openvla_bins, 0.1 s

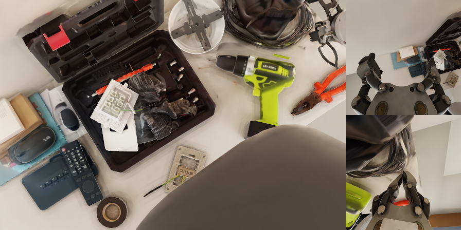R 373 -210 1054, -11 -12 99, 95 -32 6, 0. L -423 84 665, -25 -65 71, 95 -31 4, 121. Camera 1012, 0 -19 -98

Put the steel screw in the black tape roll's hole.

129 132 126 122 130 128 38 128 128 128 128 128 128 255
